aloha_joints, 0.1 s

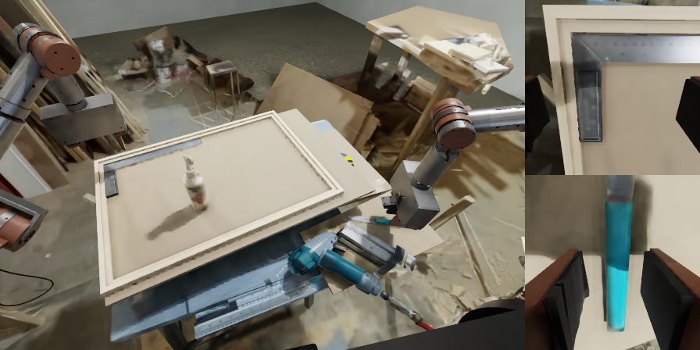R joints 1 28 -18 -114 83 72 -7, 447 -432 46, 1 1 -100, 95 -30 1, 30. L joints -147 -80 123 -80 -33 120 -61, 719 310 174, 11 4 -99, 27 -96 -1, 71. Torso joints 542. Base. Head -11 49. Camera 154 -13 632, 65 -12 -75, -18 -98 0
[-2.557, -1.398, 2.139, -1.403, -0.583, 2.086, -1.067, 0.99, 0.011, 0.496, -0.314, -1.988, 1.457, 1.250, -0.122, 0.41, 0.542, 0.000, 0.000, 0.000, -0.187, 0.850]

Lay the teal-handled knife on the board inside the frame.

[-2.557, -1.398, 2.139, -1.403, -0.583, 2.086, -1.067, 1.00, -0.013, 0.506, -0.322, -1.979, 1.437, 1.229, -0.116, 0.42, 0.542, 0.000, 0.000, 0.000, -0.185, 0.848]
